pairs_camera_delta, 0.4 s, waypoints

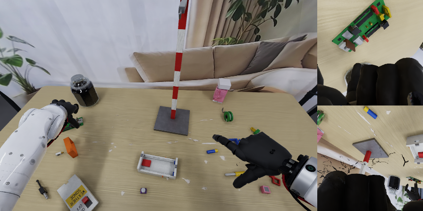R 231 154 434, -40 55 73, 24 83 -49, 97, tips -39 -76 210, -22 -215 207, -4 -128 129, 4 -129 100, 23 -132 101. L -419 68 686, 0 67 74, -43 -67 61, 70, tips -43 113 201, -25 202 197, -21 139 96, -6 135 87, 10 128 81. Camera 621, -1 -68 -74

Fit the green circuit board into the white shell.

R: position x=+0 y=+0 z=+0 | L: position x=-30 y=+6 z=+10 rotation rx=-0.8 ry=-4.0 rz=-5.9 grip=+4 thumb thumb_x=+0 thumb_y=+0 thumb_z=+0 index index_x=+0 index_y=+0 index_z=+0
